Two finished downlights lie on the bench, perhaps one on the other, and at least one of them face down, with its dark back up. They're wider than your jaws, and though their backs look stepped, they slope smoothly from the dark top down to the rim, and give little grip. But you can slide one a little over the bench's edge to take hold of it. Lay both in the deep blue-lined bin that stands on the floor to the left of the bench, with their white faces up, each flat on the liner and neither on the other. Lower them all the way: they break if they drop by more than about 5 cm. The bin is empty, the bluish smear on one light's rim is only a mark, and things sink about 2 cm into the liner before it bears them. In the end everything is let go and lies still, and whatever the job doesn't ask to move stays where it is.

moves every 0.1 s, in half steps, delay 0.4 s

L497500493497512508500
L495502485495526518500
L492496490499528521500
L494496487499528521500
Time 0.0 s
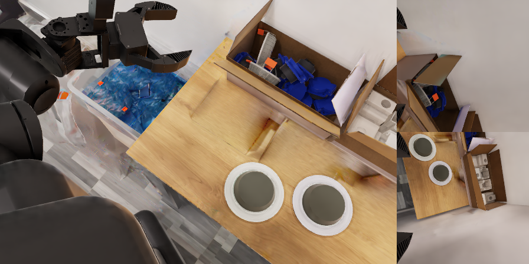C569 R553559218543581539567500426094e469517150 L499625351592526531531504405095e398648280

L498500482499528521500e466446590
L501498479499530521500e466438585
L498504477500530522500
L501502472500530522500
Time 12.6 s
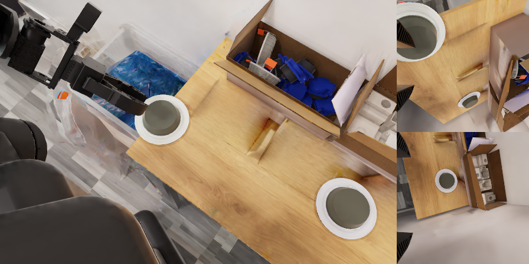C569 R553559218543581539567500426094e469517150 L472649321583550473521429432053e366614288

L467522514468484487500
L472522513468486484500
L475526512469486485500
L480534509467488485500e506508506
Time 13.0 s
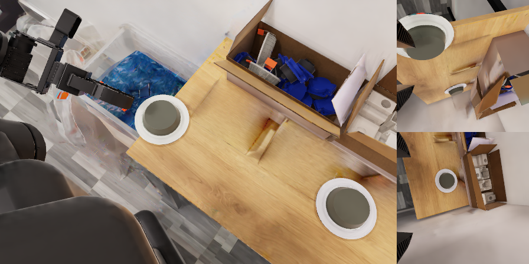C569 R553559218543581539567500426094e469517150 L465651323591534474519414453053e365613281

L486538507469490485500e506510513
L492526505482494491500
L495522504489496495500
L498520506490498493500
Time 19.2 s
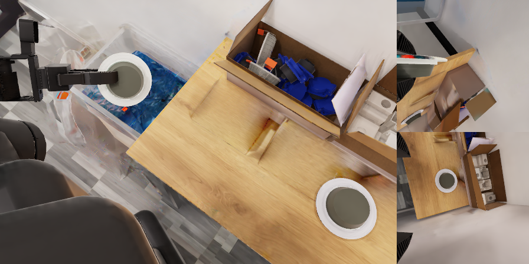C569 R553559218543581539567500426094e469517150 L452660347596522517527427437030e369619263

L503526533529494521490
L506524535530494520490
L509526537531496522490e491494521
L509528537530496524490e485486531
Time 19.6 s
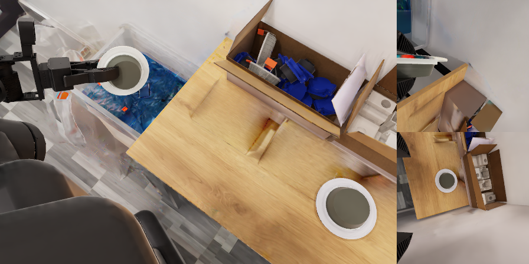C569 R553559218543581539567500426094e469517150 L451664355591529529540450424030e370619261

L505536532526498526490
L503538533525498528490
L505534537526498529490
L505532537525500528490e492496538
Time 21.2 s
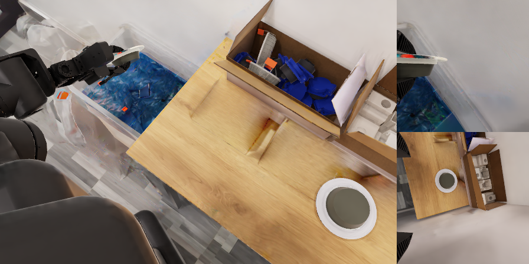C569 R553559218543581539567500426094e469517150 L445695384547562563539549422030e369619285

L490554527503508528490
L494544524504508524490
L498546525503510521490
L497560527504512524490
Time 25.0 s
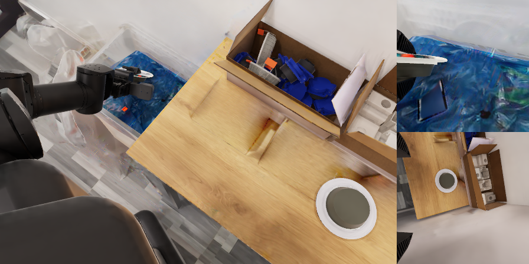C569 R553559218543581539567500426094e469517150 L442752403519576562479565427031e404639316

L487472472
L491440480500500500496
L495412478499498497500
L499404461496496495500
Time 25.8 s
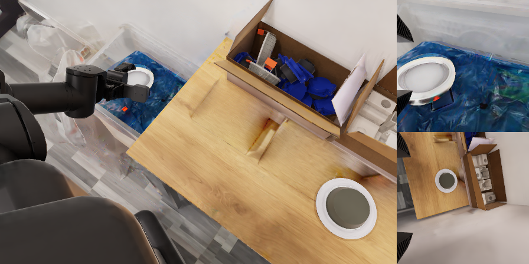C569 R553559218543581539567500426094e469517150 L440739395519576562480565426066e389630314

L516404446489494481500
L522402445488496478500
L524406441485498479500
L527406444484500477500
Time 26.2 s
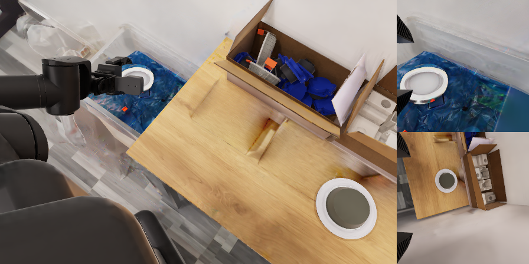C569 R553559218543581539567500426094e469517150 L443718385525577559492563422065e376618309

L530406443481500478500
L532406444481502481500
L533404445480504482500
L533406445479504484500
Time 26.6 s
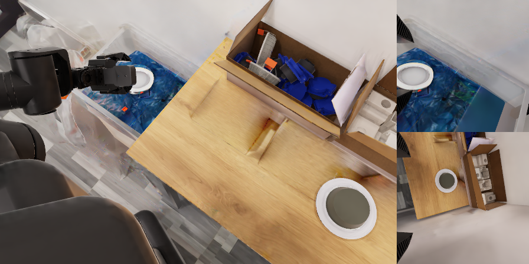C569 R553559218543581539567500426094e469517150 L449698373537577552503555416065e367610299

L530404450479506484500
L530402450478508486500
L529402452478508490500
L536400452477512492500
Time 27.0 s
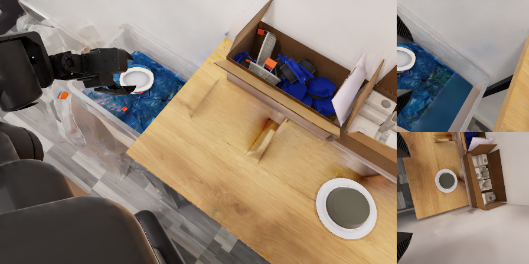C569 R553559218543581539567500426094e469517150 L456681362548578540508541409065e363606290

L549408451480516494500
L557416449483518496500
L560446451491516496500
L558470462497514498500
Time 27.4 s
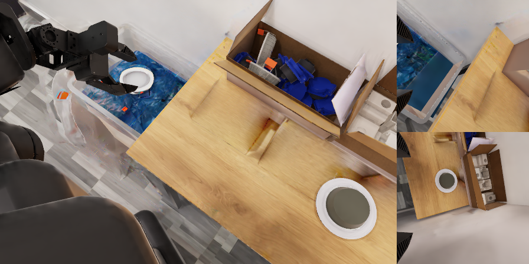C569 R553559218543581539567500426094e469517150 L463660348557580519505520402065e363606289

L557482453496514499500
L540486471498510499500
L540488471498510499500e531490556
L548492460497510501500e545486574
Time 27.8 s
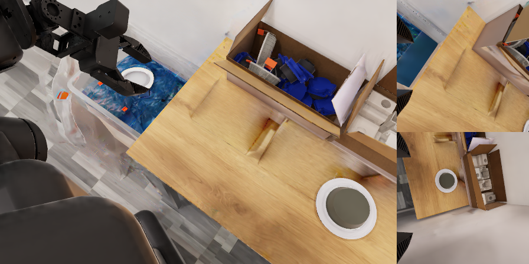C569 R553559218543581539567500426094e469517150 L474647337560580503494508401065e369611303

L554488461497512501500
L538490475497508501500
L538492475497506501500
L549492461497508501500e528430559
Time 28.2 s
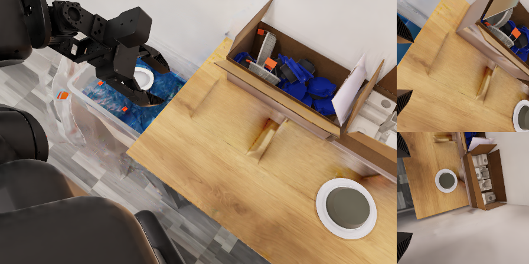C569 R553559218543581539567500426094e469517150 L484645329560580497486506401065e378612316

L556490458497512501500e526400562
L530504472495508504500
L530506469495506504500
L545500460496506502500
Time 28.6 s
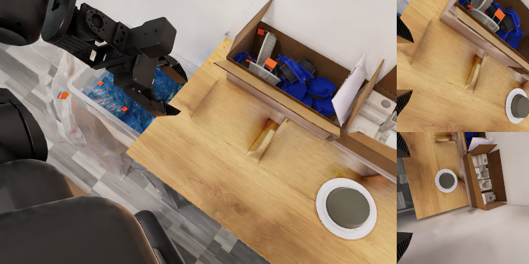C569 R553559218543581539567500426094e469517150 L494643322560580492480505402065e388609329

L550500456498508503500
L531504470498506503500
L531506470498506503495
L545502460496506502495
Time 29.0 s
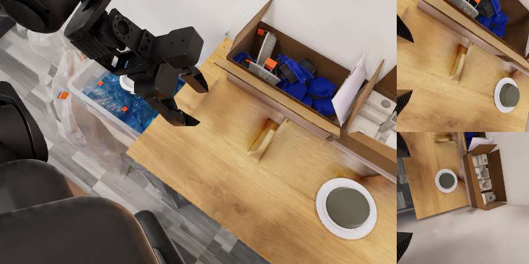C569 R553559218543581539567500426094e469517150 L503641315560579488475504403065e393593339

L550502456498506503500
L530504472
L532504473498504503500
L548500462
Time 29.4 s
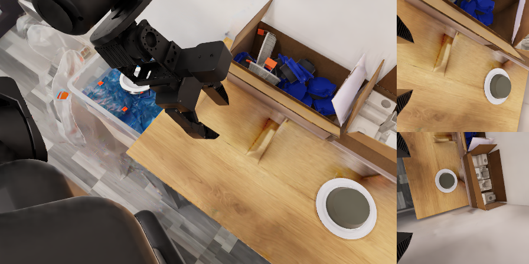C569 R553559218543581539567500426094e469517150 L513640308559579484470503405063e404577346

L556500458499504502500
L533502471
L535502472499504502500
L549500461
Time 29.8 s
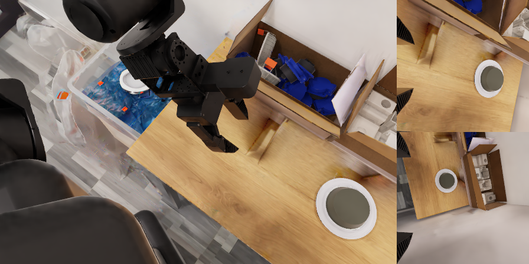C569 R553559218543581539567500426094e469517150 L522640301557580481467501405061e418563348

L557500456499504502500
L537500472
L537500472499502502494
L549500461497502501494
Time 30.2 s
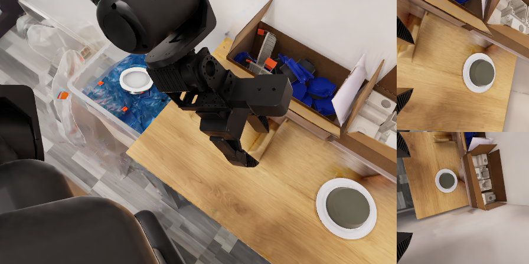C569 R553559218543581539567500426094e469517150 L531640294556580480465501406061e432555347

L554500457498502499495
L537502472
L531500477
L531500477
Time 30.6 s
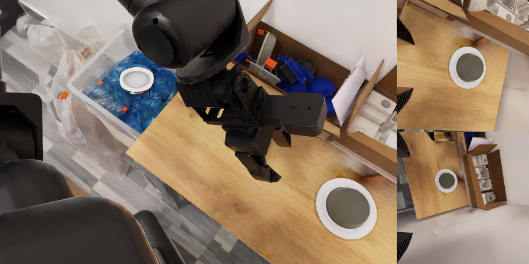C569 R553559218543581539567500426094e469517150 L540640287555581478463500407058e446551344

L530500476
L522502481
L519500486
L515500488
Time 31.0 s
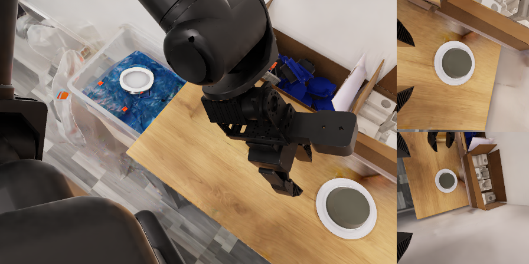C569 R553559218543581539567500426094e469517150 L548640281555580478462500407055e457549340

L512500489
L511500490
L511500490
L511500490
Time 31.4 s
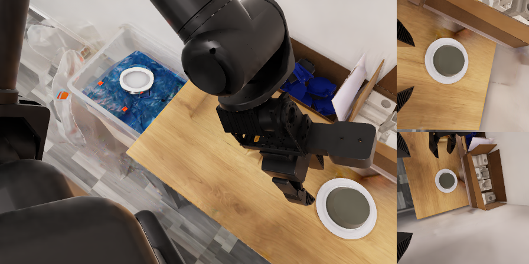C569 R553559218543581539567500426094e469517150 L553640278555580478462501407055e462548338

L510500492
L506500494
L502500497
hold
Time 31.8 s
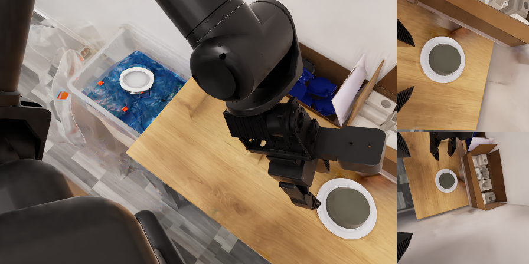C569 R553559218543581539567500426094e469517150 L555639276555580478462501407055e465548337

hold
L529510492
L556518487
L566520486
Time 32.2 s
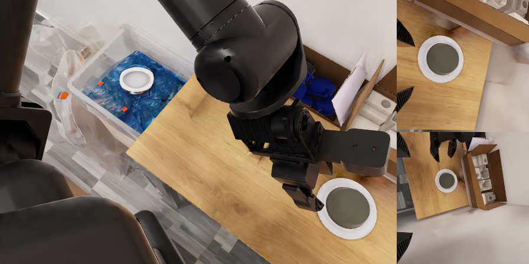C569 R553559218543581539567500426094e469517150 L556639275555580478462501407055e466548336

L543512492
L540516493
L555524488
L565530485
L540520493
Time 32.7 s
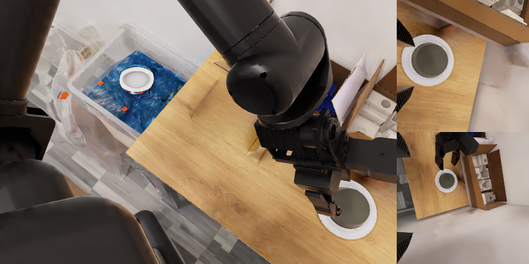C569 R553559218543581539567500426094e469517150 L566642273555580478462500407055e475550331

L537522491
L550532485
L557542482e546556473
L535526494e525548490
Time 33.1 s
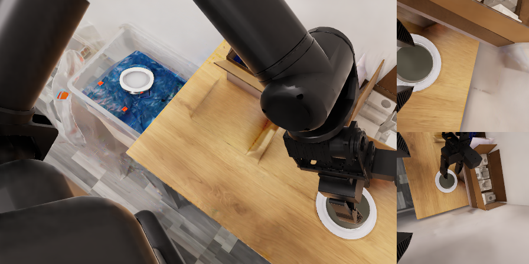C569 R553559218543581539567500426094e469517150 L576647271555580478462500407055e484554326

L534528489
L548534481
L549542479
L542552487e531562470
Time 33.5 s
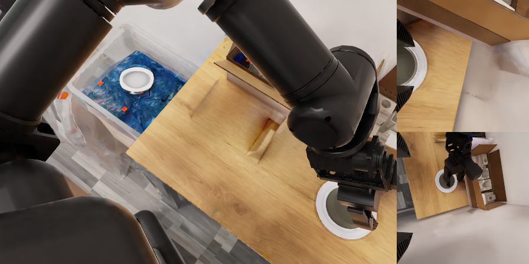C569 R553559218543581539567500426094e469517150 L585652268555580478462501408055e490560322

L538560489e526574474
L520544487
L507530493
L502528504
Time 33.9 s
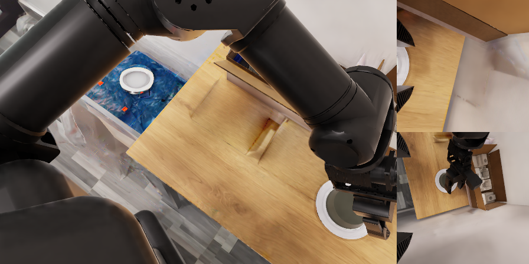C569 R553559218543581539567500426094e469517150 L595660265555580478462501408055e497568315

L487526506e492532516
L475516510e483530530
L459506512498500503500
L445506515
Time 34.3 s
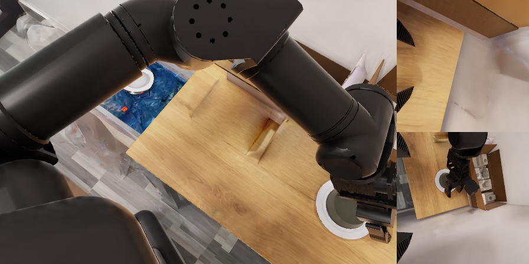C569 R553559218543581539567500426094e469517150 L599668263555580478463500407055e500578312

L438502515501502506500
L436500514
L435498515502502504500e463506545
L434500517503502507500e463508543
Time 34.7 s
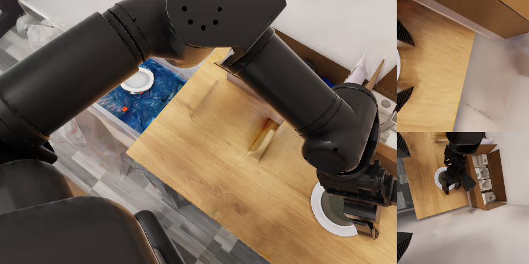C569 R553559218543581539567500426094e469517150 L593670265555581478463500407055e497581318

L433500516500504507500
L430500519501502506500
L431500529502502504500
L429500528501502506500
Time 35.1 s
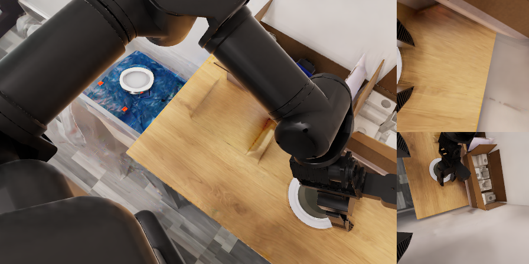C569 R553559218543581539567500426094e469517150 L581670269552583479462501408055e490580327

L430500531503502507500
L431500529501502506500
L456502519
L457502522502500504500
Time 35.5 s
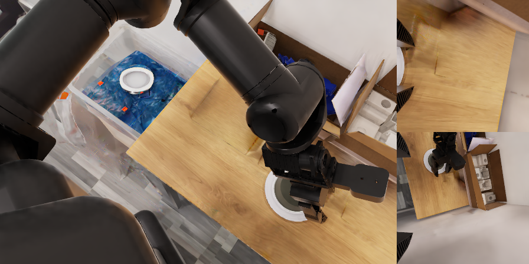C569 R553559218543581539567500426094e469517150 L569669273550584479461500408055e482580334

L444498528504502505500
L459502523
L457502522
L443498530502502504500
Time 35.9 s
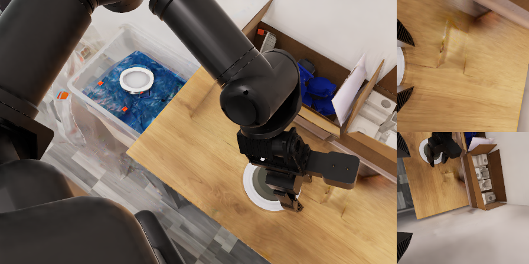C569 R553559218543581539567500426094e469517150 L556669278547586479460499408055e473578341

L457502522
L460500522
L444498531501500503500
L459502523
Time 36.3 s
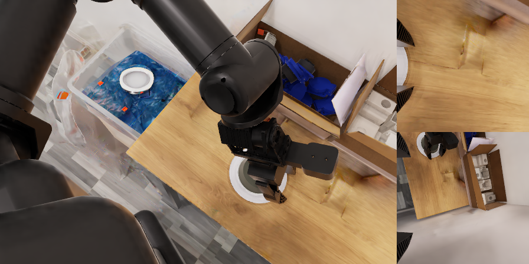C569 R553559218543581539567500426094e469517150 L547669283545587480459500409055e465577345

L461502520502502504500
L447498530
L436500540501500506500
L434500538503502507500
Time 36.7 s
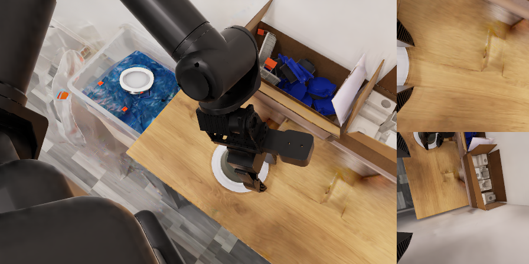C569 R553559218543581539567500426094e469517150 L537669289543588481459500409055e456576348

L437500538504502505500
L437498538
L437498535501500506500
L439500535501500506500
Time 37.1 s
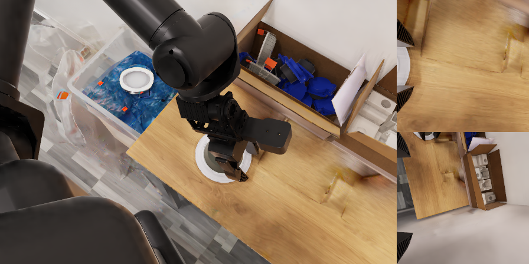C569 R553559218543581539567500426094e469517150 L527668295540590481458500409055e445576351

L445498533502502504500
L443500532
L446498532502500504500
L444498531
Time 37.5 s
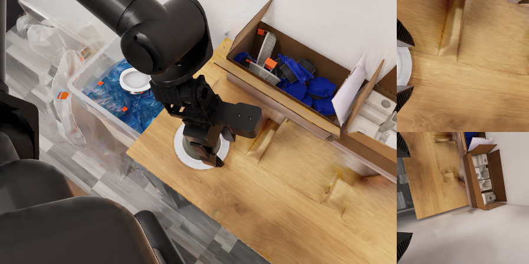C569 R553559218543581539567500426094e469517150 L514668303537591482457500410055e431576352

L469498518
L471500515501500503500
L466500519
L465500520502500504500
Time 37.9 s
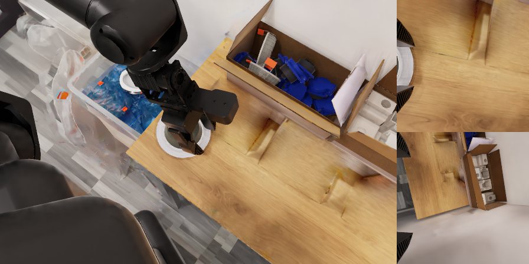C569 R553559218543581539567500426094e469517150 L503668310535592483457500410055e417578350

L482500510
L486500507
L483498511
L482498510
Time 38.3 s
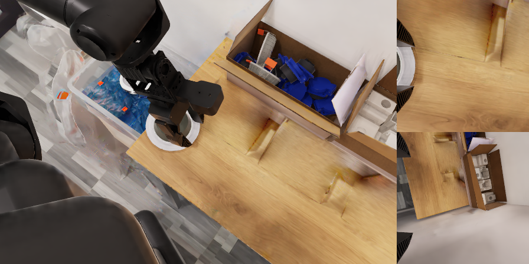C569 R553559218543581539567500426094e469517150 L496668314533593484456500410055e408581348

L486500507
L487500508501502503500
L488500507
L490498508
